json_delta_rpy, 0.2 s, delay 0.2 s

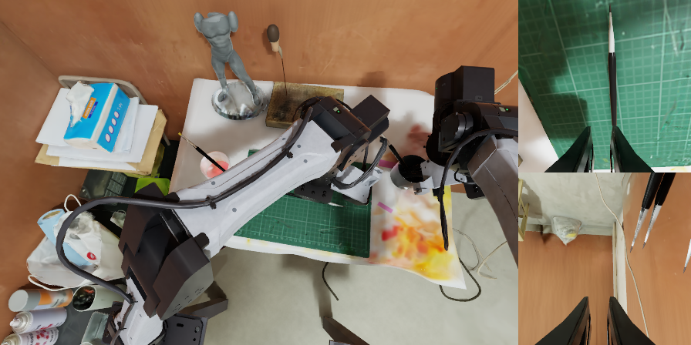R 353 -364 179, 12 -79 -60, 99 15 0, 16. L 329 -59 83, 6 3 -100, -99 16 -6, 16. Camera 133 -20 638, 35 12 -93, 15 -99 -8

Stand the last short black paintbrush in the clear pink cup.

{"right": {"grip": 0.18}, "left": {"position": {"x": -1.4, "y": -5.4, "z": -1.0}, "rotation": {"roll": -0.6, "pitch": 0.2, "yaw": 0.6}, "grip": 0.17}}
